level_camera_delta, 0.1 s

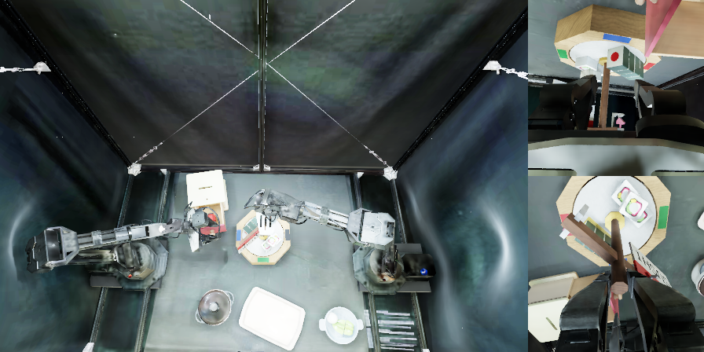R 8 1009 322, -1 100 0, -4 0 -100, 15. L -174 1094 309, 78 61 13, -22 6 97, 38. Camera 1247, 1 90 44, 100 -1 0

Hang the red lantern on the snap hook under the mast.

R500500500500500500485 L504489515516523507498
